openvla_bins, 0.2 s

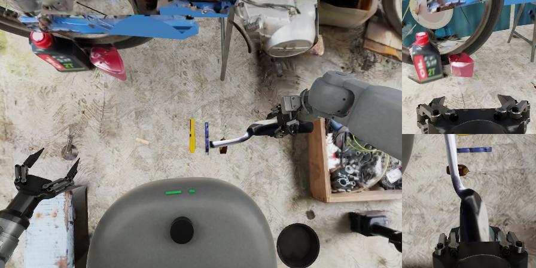R 231 -22 798, -21 22 95, -8 -98 21, 53. L -375 55 625, 19 -73 66, 96 28 3, 97. Camera 894, 7 -7 -99

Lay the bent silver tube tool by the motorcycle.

120 127 121 124 131 169 30 128 128 128 128 128 128 255
